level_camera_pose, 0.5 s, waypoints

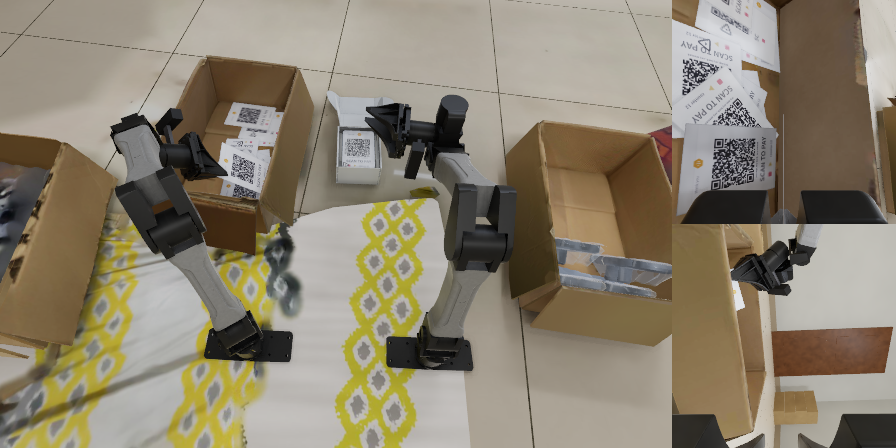R 96 615 635, -99 1 15, 0 -100 5, 29. L -271 743 550, 67 59 46, 69 -72 -9, 0. Camera 878, 2 88 48, 100 -2 0
R524654409401501515500400505029 L432686387567559546569428491000

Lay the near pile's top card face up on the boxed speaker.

R525649410401500516500400502030 L431670393569541559555417494000
